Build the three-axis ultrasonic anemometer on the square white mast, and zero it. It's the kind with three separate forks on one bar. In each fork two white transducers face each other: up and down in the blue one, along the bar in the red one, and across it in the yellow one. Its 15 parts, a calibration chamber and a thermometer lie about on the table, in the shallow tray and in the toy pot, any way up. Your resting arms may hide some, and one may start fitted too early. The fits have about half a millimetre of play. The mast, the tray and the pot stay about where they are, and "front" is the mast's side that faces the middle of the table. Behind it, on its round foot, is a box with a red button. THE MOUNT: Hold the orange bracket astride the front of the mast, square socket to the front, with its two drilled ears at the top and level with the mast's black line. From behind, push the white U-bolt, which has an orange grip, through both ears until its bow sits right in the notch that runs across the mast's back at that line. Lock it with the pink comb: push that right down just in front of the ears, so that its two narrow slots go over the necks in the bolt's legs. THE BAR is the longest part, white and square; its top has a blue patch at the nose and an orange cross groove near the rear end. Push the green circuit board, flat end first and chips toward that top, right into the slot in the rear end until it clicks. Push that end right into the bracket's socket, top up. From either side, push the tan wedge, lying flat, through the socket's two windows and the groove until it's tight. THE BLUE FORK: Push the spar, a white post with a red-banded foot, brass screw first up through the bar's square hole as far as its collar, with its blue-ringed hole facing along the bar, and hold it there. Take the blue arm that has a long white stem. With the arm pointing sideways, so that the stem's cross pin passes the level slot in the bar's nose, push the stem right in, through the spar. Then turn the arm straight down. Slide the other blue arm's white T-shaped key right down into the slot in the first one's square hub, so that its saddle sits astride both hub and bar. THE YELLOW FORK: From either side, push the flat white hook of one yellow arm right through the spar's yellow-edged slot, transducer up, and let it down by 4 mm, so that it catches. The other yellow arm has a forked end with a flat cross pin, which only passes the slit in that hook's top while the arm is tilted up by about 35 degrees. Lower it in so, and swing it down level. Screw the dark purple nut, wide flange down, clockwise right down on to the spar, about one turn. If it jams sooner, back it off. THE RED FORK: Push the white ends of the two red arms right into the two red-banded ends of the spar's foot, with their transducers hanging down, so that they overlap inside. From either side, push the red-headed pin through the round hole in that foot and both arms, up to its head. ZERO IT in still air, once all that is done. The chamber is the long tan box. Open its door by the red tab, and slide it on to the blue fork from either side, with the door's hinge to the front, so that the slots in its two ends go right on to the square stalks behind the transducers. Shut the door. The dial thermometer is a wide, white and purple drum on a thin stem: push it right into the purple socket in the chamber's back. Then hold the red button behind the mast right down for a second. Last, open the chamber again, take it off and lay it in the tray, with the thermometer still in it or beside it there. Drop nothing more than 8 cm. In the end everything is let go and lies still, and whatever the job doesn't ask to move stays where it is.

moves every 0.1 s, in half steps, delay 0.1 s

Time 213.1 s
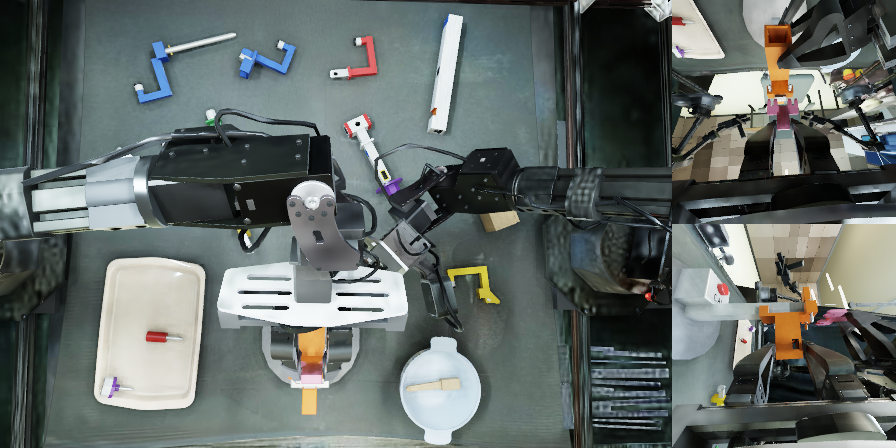C585 R500628233428499430501400500036 L501605223500572430600498497019

R507506476502494498490
R507506476500492498490
R507506476500494498490
R509504475500492498490
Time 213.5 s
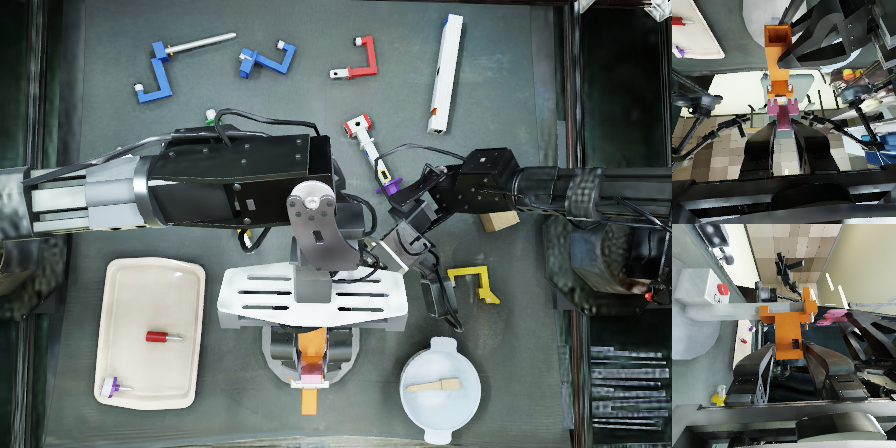C585 R500628233428499430501400500036 L501605223500572430600498497019

R507506476500494498490
R509504475502492498490
R507504476502492498490
R509506475502492498490
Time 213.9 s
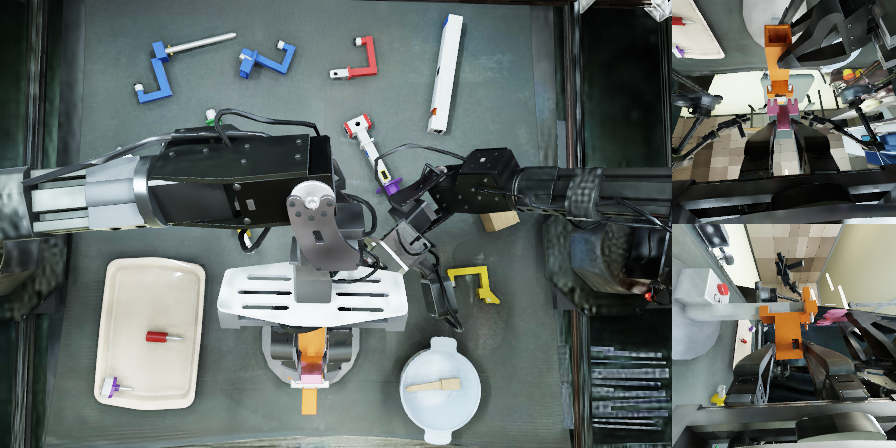C585 R500628233428499430501400500036 L501605223500572430600498497019

R507504476502494498490
R507506476500494498490
R507506476500494498490
R509506475502492498490
R507506476500494498490
R507504476500494498490
R507506476500494498490
R507506476500494498490
R507504476502492498490
R509506475500492498490
R509506475500492498490
R509504475500492498490
R507504476500494498490
R507504476502494498490 L500502500498500500490
R507504476500494498490 L500502502494500500490
R509506475500494498490
R507504476502494498490 L500504504
R507506476502492498490 L500504506
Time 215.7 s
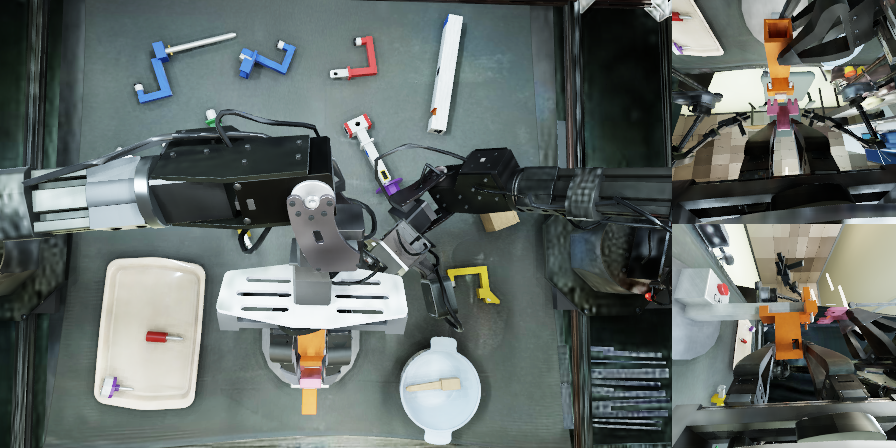C585 R500628233428499430501400500036 L500605222499570429600498497019

R507504476500494498490 L500504506
R507504476500494498490 L500502508
R509506475502492498490 L500504506
R507506476500494498490 L500502504
R509504475500492498490 L500502504
R507504476502492498490 L500502504
R509506475500492498490 L500500504
R509506475502492498490 L500502506
R509506475500492498490 L500502506
R507506476502494498490 L500500504
R507506476500494498490 L500502504
R507506476500494498490 L500500504
R509504475500492498490 L500500504
R507506476500494498490 L500500504
R507506478500494498490 L500502504
R507504476500494498490 L500502506
R508506473502492498490 L500502504
R507506476500494498490 L500502504
R507504476500494498490 L500500504
R509504475500492498490 L500502506
R507506476500494498490 L500502506
R507504476500494498490 L500502506
R507506476502492498490 L500500506
R509506475500492498490 L500500504
